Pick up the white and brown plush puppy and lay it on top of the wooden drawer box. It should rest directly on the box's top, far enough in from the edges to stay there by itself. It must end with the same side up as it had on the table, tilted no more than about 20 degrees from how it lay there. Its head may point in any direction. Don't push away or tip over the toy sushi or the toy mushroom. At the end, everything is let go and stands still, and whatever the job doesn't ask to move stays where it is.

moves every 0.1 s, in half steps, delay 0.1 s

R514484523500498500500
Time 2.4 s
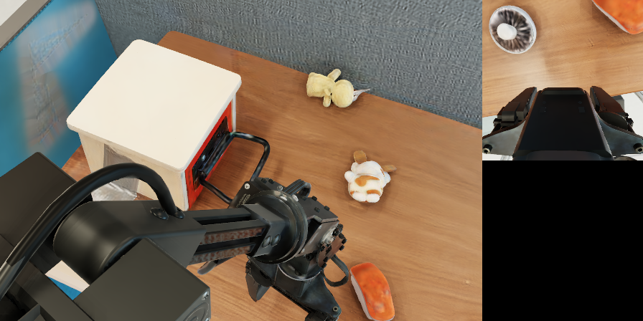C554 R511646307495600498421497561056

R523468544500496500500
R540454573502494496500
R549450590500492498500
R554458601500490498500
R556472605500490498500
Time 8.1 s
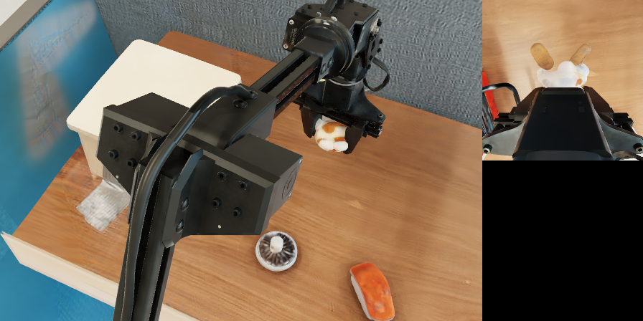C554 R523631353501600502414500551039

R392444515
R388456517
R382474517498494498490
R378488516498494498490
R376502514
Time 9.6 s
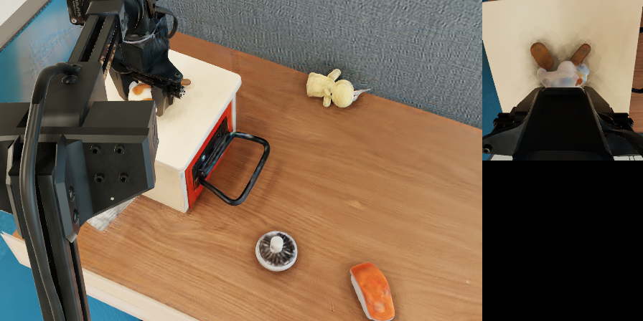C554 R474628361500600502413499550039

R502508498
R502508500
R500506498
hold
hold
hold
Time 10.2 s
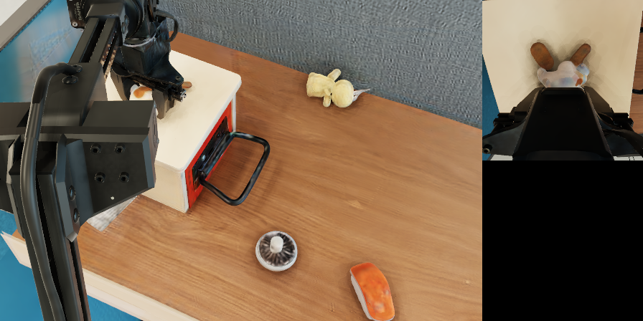C554 R474629361500600502413500550039

hold
R500500500500500500518
R500500500500500500518
R500500500500500500514
hold
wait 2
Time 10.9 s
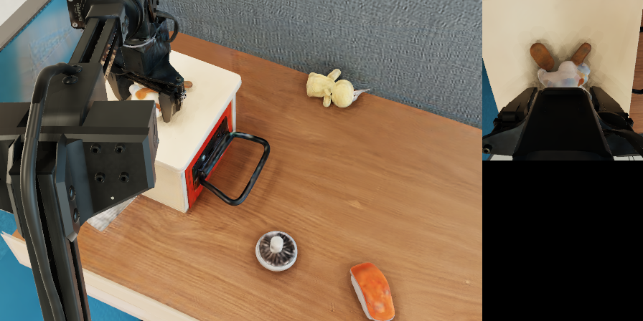C554 R474629360500600501413500550055

hold
R498480506
R495460510
R497422508
R498392506
R498428506
R498468504
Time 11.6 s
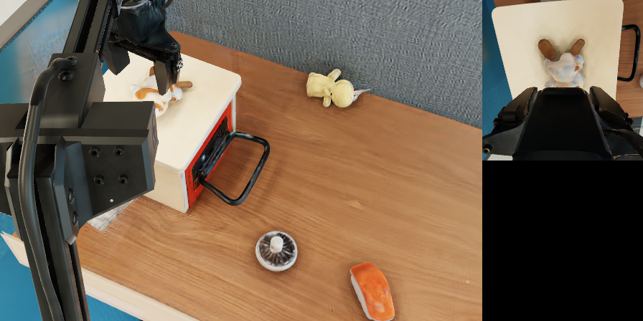C554 R474616361500600500414501550055

R498492498
R498494500
R498496498
R498496498
R498496500
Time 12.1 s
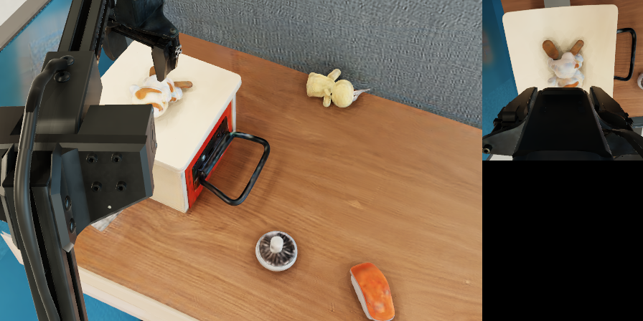C554 R474613361500600501413500550055

hold
hold
hold
hold
hold
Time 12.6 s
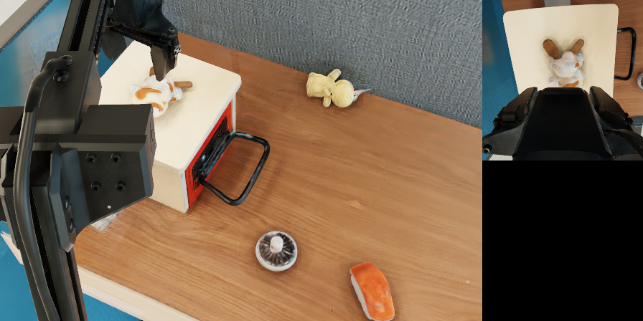C554 R474613361500600501413500550055

hold
hold
hold
hold
hold
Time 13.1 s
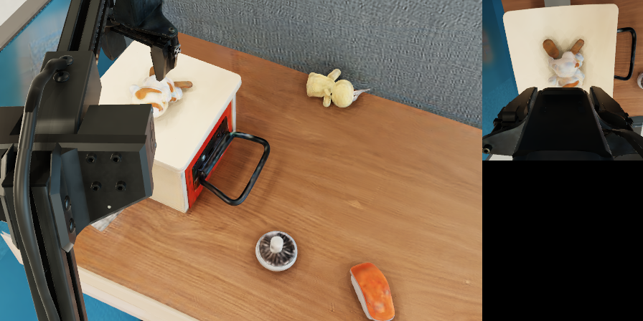C554 R474613361500600501413500550055

hold
hold
hold
hold
hold
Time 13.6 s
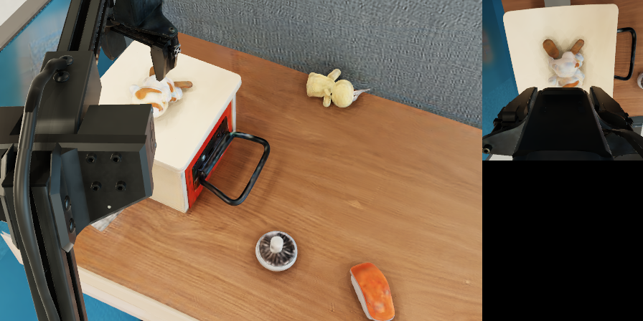C554 R474613361500600501413500550055

done
